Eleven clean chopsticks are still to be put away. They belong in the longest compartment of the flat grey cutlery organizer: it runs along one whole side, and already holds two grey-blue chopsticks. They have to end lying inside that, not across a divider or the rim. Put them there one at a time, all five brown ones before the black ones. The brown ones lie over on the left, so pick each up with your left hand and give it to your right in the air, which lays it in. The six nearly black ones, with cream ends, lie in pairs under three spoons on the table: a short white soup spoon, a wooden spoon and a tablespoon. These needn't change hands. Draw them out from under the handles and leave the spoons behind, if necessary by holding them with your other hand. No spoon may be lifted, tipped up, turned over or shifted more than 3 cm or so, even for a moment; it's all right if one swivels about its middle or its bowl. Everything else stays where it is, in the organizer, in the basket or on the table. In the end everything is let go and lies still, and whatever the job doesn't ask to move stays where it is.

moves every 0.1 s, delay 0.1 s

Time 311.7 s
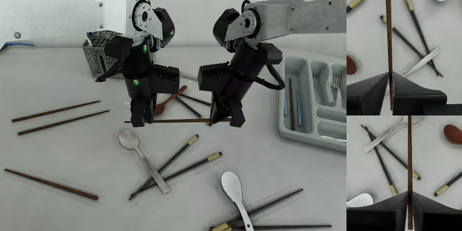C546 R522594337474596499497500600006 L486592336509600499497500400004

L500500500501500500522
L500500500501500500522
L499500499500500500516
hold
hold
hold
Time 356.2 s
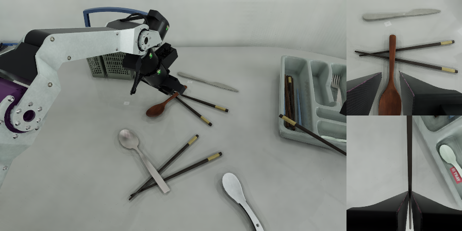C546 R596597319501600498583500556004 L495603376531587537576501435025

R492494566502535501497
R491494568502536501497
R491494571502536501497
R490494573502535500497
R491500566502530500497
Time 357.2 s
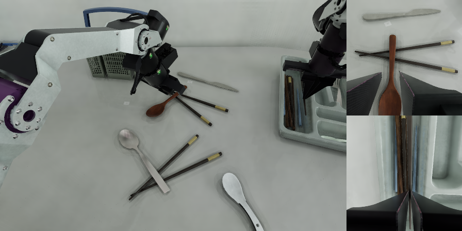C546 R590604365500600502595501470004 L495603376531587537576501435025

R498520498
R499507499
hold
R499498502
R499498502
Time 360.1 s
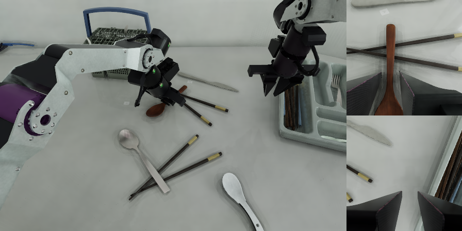C546 R560598364497598518599501512026 L496614378532587537575501433025

R433508493510472502500 L499500500500501500474
R432509494510473503500 L499500500500501499474
R437509494509475504500 L499500500500500499487
R442508494508476504500 L499501500500500500493
R459505496505483503500 L499500500500500500493
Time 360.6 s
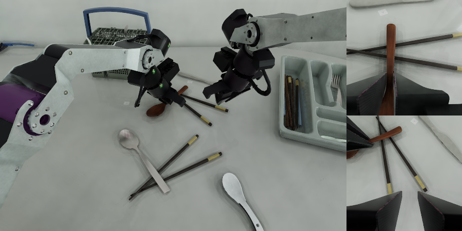C546 R528602362480594529583501555026 L496614378533587537574501433007

R472504498503489503500 L499500500500500500493
R487504500502495501500
R497503500
hold
hold
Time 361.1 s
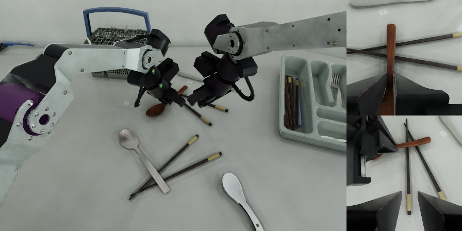C546 R520603361475592529578501563026 L496614378533587537574501433007

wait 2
R501508499500498500500
R501516498
R501523496499498500500
R501528495499497500500
R501525496
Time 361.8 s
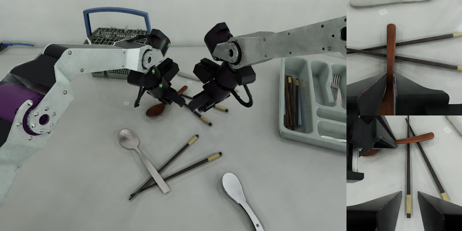C546 R520610361474592530576500565026 L496614378533587537574501433007

R501520497
R501511498499500500475
R501504499499500500475
R500501500500500500488
R500501500500500500495
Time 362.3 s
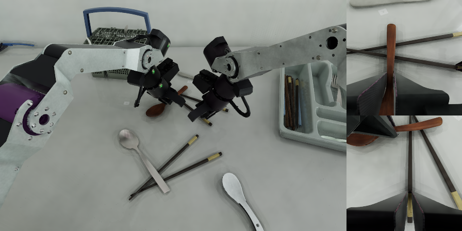C546 R520615360474592529575500566006 L496614378533587537574501433007

R500501500500500500495
R500501500499500500495
R508498492
R515497483
R524496473
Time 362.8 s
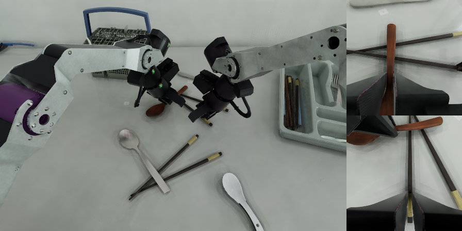C546 R522615358474592529575500566006 L496614378533587537574501433007

R529496468
R530496465
R530496465
R527486468
R525475472
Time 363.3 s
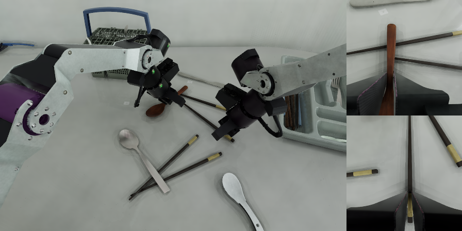C546 R536614342475593527575501566006 L496614378533587537574501433007

R525465483502505501495
R527461492502510501495
R535469504502519501495
R541480512501526500495
R545486518501528499495
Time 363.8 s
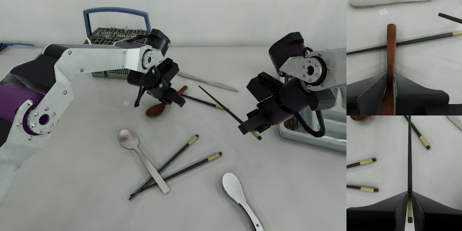C546 R551601340481592533588501547006 L496614378533587537574501433007

R544487520501528500495
R544486524501529500495
R544488525500529500495
R543489527500528500495
R543489529500528499495
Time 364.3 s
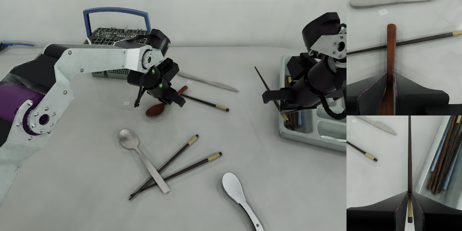C546 R572595350499592538600502499006 L496614378533587537574501433007

R537496527500524499495
R531503525501520500495
R519521515500512500495
R509534507499506500495
R503538500
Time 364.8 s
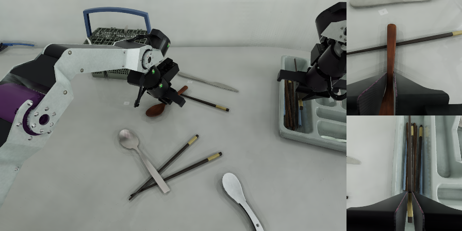C546 R584599360510592539596502471006 L496614378533587537574501433007

R501536497
R501520498
R501508498
hold
R501499501
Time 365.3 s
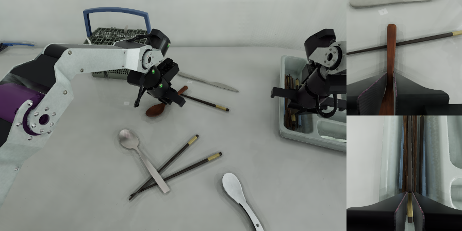C546 R584609359510593536595501470006 L496614378533587537574501433007

R501498501
R501498502
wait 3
R500499500501500500514
R500499500500500500509
R500499500500500500506
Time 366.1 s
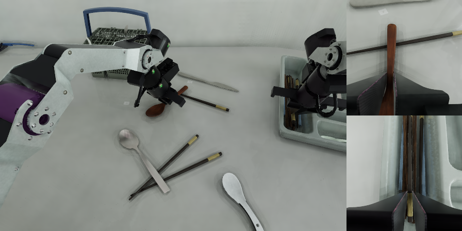C546 R584609359510592537595501470012 L496614378533587537574501433007

hold
hold
hold
R500489500
R500477500
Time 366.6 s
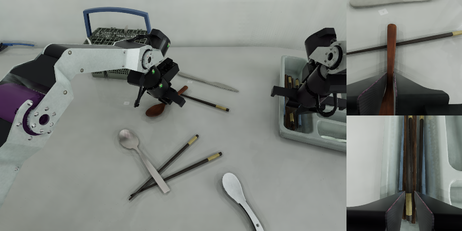C546 R584608359510593536595501470016 L496614378533587537574501433007

R494462503501496500511
R489454506502492500511
R472471511502481500506
R457490516502472500500
R445507516500466501500
